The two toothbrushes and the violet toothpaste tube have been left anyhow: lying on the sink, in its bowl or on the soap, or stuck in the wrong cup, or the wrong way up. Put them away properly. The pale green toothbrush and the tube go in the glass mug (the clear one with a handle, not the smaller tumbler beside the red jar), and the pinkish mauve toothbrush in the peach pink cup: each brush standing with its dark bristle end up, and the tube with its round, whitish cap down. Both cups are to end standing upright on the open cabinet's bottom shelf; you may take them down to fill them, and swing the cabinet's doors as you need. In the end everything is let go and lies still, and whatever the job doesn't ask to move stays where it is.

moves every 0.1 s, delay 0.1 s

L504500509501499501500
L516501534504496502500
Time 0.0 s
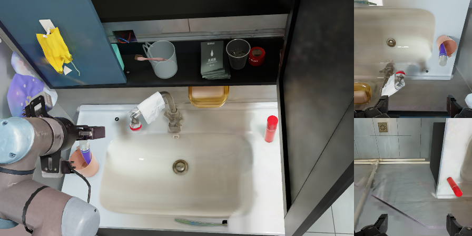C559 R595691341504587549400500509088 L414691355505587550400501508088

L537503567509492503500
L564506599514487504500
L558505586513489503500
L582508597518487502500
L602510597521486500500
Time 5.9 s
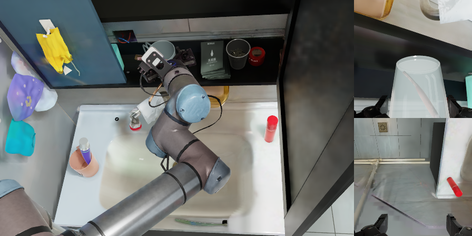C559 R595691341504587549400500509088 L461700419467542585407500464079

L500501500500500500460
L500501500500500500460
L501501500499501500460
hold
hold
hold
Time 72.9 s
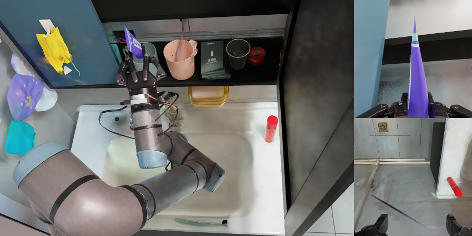C559 R595691341504587549400500509088 L447679411490461592599502511031

L501512504497498499490
L501510503
L501509503
L501509503
L502508503498499500490
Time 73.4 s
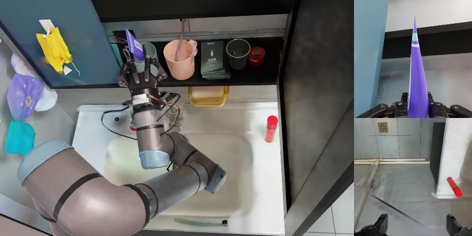C559 R595691341504587549400500509088 L447682412489463592599501513031

L502508503
L502507503
L502507503496499500490
L502506503494499500490
L502505503494499500490
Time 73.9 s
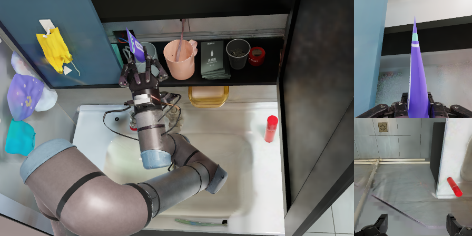C559 R595691341504587549400500509088 L448684413488466593599502514031

L501504502493499500490
L501503502493499500490
L501503502493500500490
L501503502492500501490
L501503502490500501490
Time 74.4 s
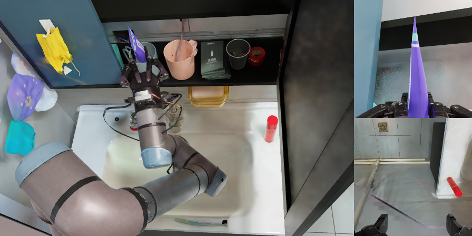C559 R595691341504587549400500509088 L448685413487473595599503514031

L501503503488500501490
L501503503487500502490
L500502502487500502490
L500502502488500502490
L499502502488500502490
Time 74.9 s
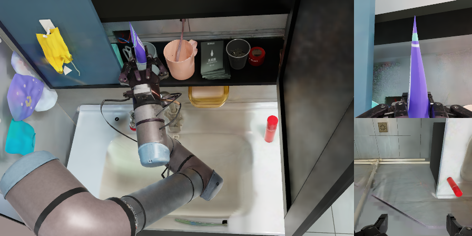C559 R595691341504587549400500509088 L448686414487486598599507514031

L499503502489500502490
L499503501489501503490
L499503501489501503490
L498503501489501503490
L498503501489501502490
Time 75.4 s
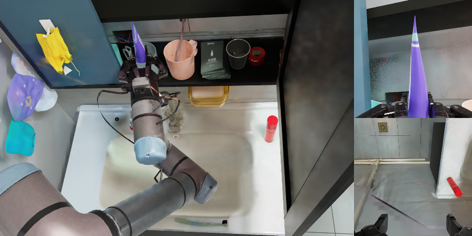C559 R595691341504587549400500509088 L448687415488497599599511512031

L499503501492500502490
L499502501495500501490
L499502501497500501515
L499501501498500500515
L499501500499500500515
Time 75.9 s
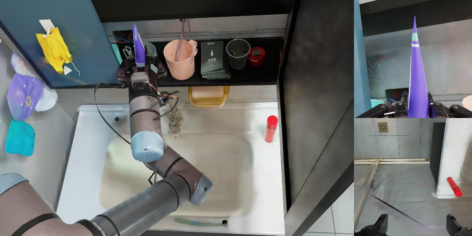C559 R595691341504587549400500509088 L447687415488502599599513511031

L500500500500500500515
L500500500500500500512
hold
hold
hold
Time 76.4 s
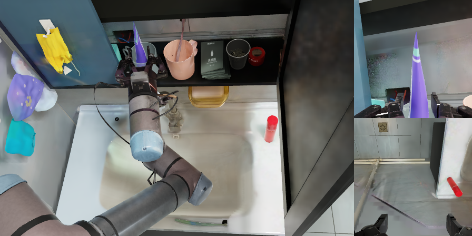C559 R595691341504587549400500509088 L447687415488503599599513511046

hold
hold
hold
hold
hold
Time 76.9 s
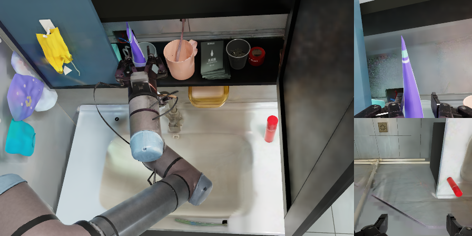C559 R595691341504587549400500509088 L447687415488503599599513511046

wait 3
L500498498
L500493490498503499500
L499488479496507498500
L497484464493511496500
L495485450490515495500
L492491436487518494500
L489501426485519493500
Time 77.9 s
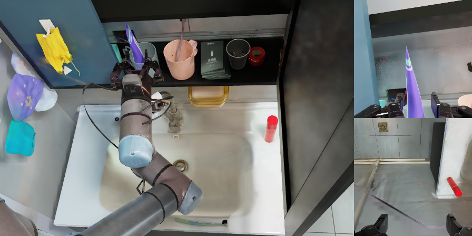C559 R595691341504587549400500509088 L446683406498509600599510501046

L487513419483519492500
L485525417482518492500
L486534421482516492500
L487537431484514493500
L490532447488510495500
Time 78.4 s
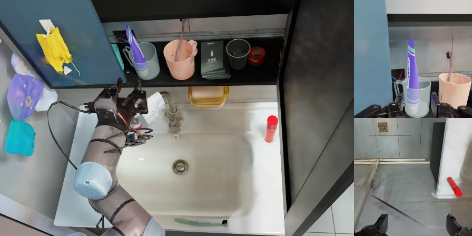C559 R595691341504587549400500509088 L442689381519527594598500480046

L494524465492507496500
L496515479495504498500
L498508489497502499500
L499504495
L500502498
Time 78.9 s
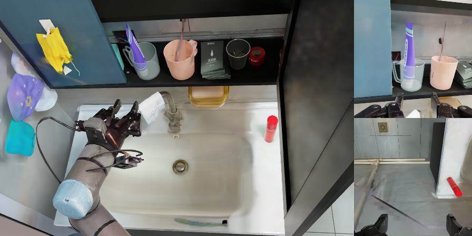C559 R595691341504587549400500509088 L441693374524532592597496476046

hold
hold
hold
L507507500499502502500
L527525499494508509500
L556553494488518519500
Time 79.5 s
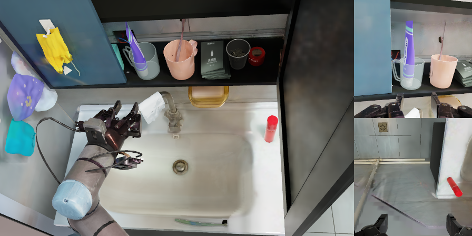C559 R595691341504587549400500509088 L441695374525533591597497475046

L586586484480529531500
L576577484482526528500
L590600468477535536500
L567576472483527527500
L577600452477536535500
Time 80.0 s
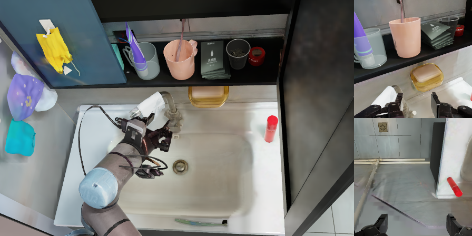C559 R595691341504587549400500509088 L464718369534558574584517448046

L557577460483528527500
L563601436477538535500
L545577448482529527500
L545596425476538534500
L537605406472544539500
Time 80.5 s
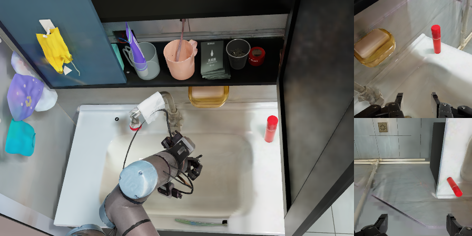C559 R595691341504587549400500509088 L482745353532582547554525420046

L527585420477536532500
L516586409475539534500
L504576409475537533500
L497567413477535531500
L493552429481528526500
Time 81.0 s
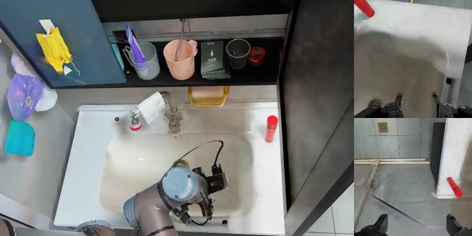C559 R595691341504587549400500509088 L488772327511598514510512401046

L493534452487519518500
L495519472492511511500
L498509486496506505500
L500504493498503502500
L501501497
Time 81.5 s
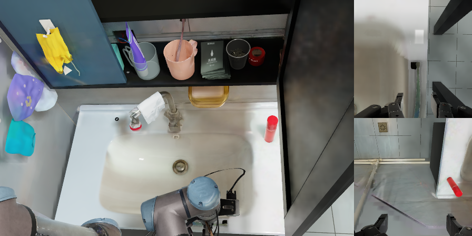C559 R595691341504587549400500509088 L486780315497600502493502400046

hold
hold
hold
hold
hold
L500502501500500500478
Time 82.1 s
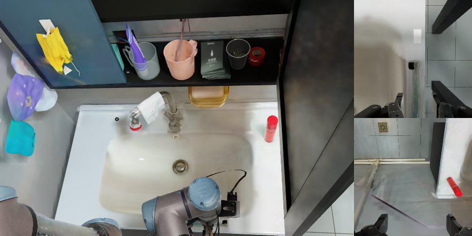C559 R595691341504587549400500509088 L486780314497600501492501400046

L500504501500500500478
L500510501500500499478
L499514500
L498518500499499498492
L497521500
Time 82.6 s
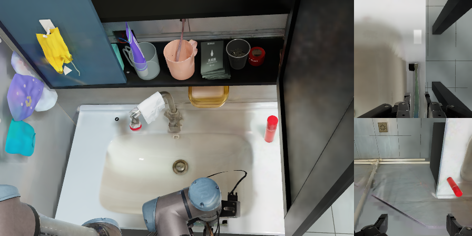C559 R595691341504587549400500509088 L487783314498600501492501400023

L497522500
L497522500
L497517500
L498516500
L498515500
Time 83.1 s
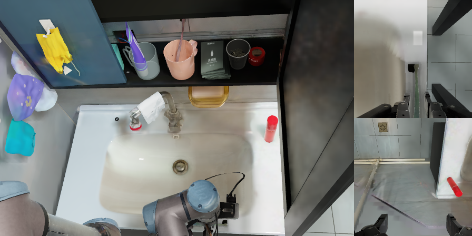C559 R595691341504587549400500509088 L486788314499600501492501400024

L498514500
L498513500
L498513500
L498511500
L498509500
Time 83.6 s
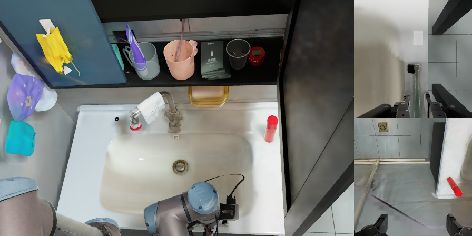C559 R595691341504587549400500509088 L486792314499600501492500400024

L498508500
L498507500
L498505500
L498504500
L498502500499500500476
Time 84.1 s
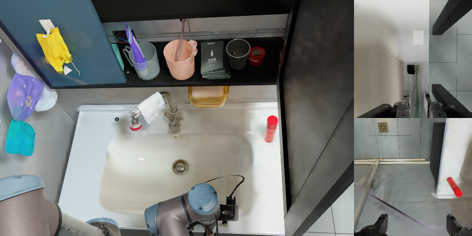C559 R595691341504587549400500509088 L486794314499600501492500400024

L498501500499500500476
L498501500499500500476
hold
L499501500500499500489
L499500500500499500493
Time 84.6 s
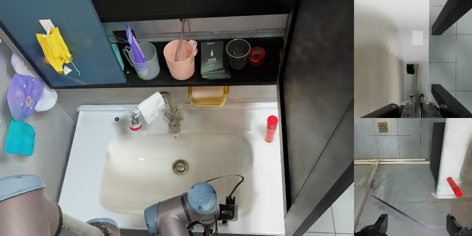C559 R595691341504587549400500509088 L486794314500600500492500400008

L500500500500500500493
L500500500500500500493
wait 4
L500498500
L500496500
L500492500501500499493
L500487501
L501483502501500497493
L502481502501500497493
L502485501
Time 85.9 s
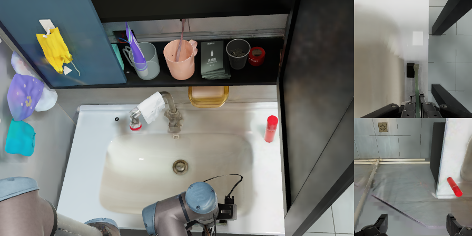C559 R595691341504587549400500509088 L486792314501600500492500400008

L502489501
L502493501
L501496501
L501497500
L501498500
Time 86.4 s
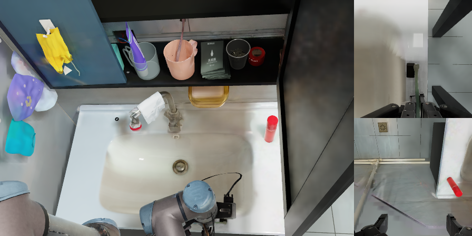C559 R595691341504587549400500509088 L486789315502600501492501400008

hold
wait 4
L506495508502498498493
L520480530509494492493
L539453564519486483493
L554415604530477472493
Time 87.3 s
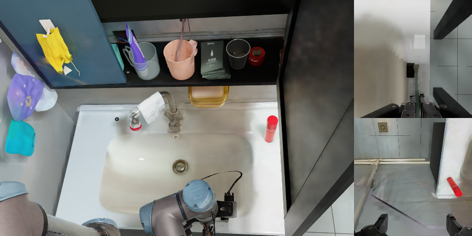C559 R595691341504587549400500509088 L489786318506600505495505400008

L547422592527479475493
L546384619534470466493
L530407590526477474493
L520365615533467465493
L510392588525474472493
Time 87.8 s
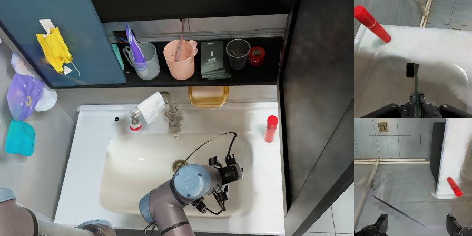C559 R595691341504587549400500509088 L503758349529588539526532409008

L504416566519480479493
L488378582525472470493
L487403563520478477493
L463351585529466464493
L465380565523472471493
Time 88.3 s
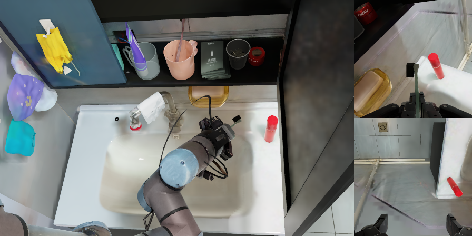C559 R595691341504587549400500509088 L502721375537561570562540432007

L470408548517479478493
L446379552522472469493
L455407538517478476493
L426372544523470466493
L438400531518476473493
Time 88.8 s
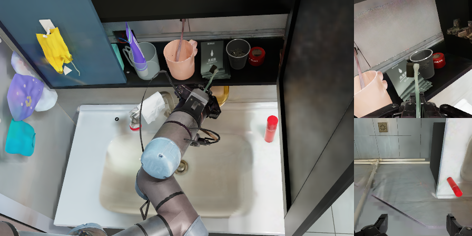C559 R595691341504587549400500509088 L491692389531538587585531457007

L419386528520472467493
L436416518515479475493
L430416513516478474493
L439432508513482478493
L454451505510487484493
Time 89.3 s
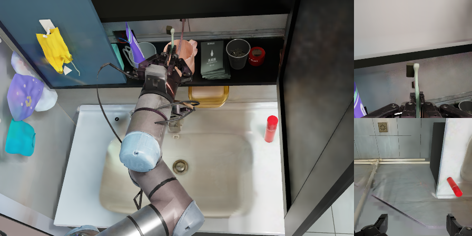C559 R595691341504587549400500509088 L470663396515514598598510484007

L469468503506491490493
L482483501503495494493
L490491501502497497493
L495496500
L497498500
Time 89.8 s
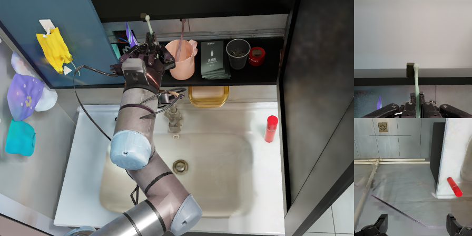C559 R595691341504587549400500509088 L463655397509508599600501491007

L498499500
hold
hold
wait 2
L499502502503501501493
L498504504507501501493
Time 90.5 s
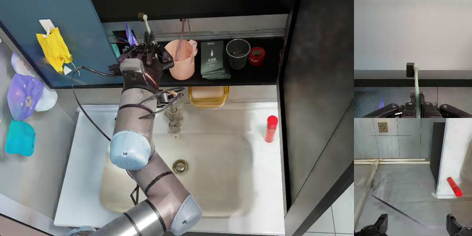C559 R595691341504587549400500509088 L463655397508507599600501492007

L495506507515501502493
L492509510522501503493
L490510512528500503493
L488511513531500503493
L488512512532500504493
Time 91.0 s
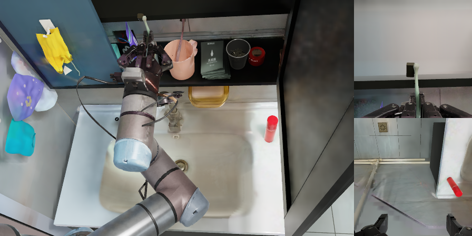C559 R595691341504587549400500509088 L461657400509484598599505491007

L487513512532500504493
L489515510528499505493
L492515509524499505493
L496517507518498505493
L499519505512497506493
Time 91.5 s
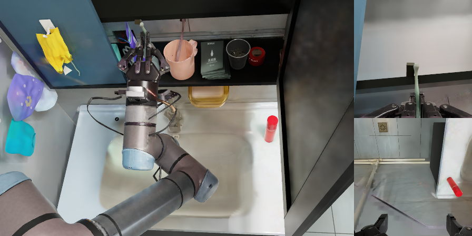C559 R595691341504587549400500509088 L458661404510459590599512495007

L502520504506496505493
L503521504502495505493
L502521505499496503493
L501521506497496501493
L499520509495498499493
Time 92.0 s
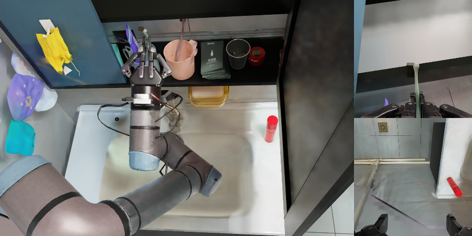C559 R595691341504587549400500509088 L458667405508457590599516499007

L497520510494499497493
L497515509495499497493
L496514509495500496493
L495513509495500496493
L495512508495500496493
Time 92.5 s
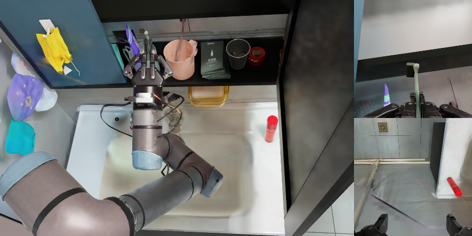C559 R595691341504587549400500509088 L457671408506461592599513500007

L496513508494500496493
L496513508494500497493
L497512507493500498493
L497511506494500499493
L498510505493499500493
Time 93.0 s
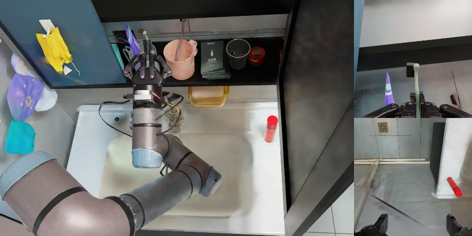C559 R595691341504587549400500509088 L456675410505467594599510499007

L498509504493499500493
L499508504493499501493
L500507503493500501493
L501507503494500501493
L501506502495500501493
